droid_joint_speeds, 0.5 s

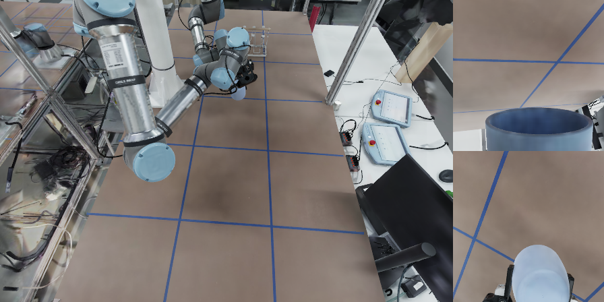R joints 53 -76 123 -75 138 127, 415 -238 318, 1 47 -88, -87 -43 -24, 87. L joints -21 -143 -74 -160 -89 -184, 424 -212 231, 34 -83 -44, 94 30 16, 73. Camera 415 -1135 1006, -3 58 -81, 100 6 1

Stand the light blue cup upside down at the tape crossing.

[-0.08, 0.01, -0.09, 0.11, -0.07, 0.05, 0.00, 0.00, 0.00, 0.00, 0.00, 0.00, 0.00, 0.61]
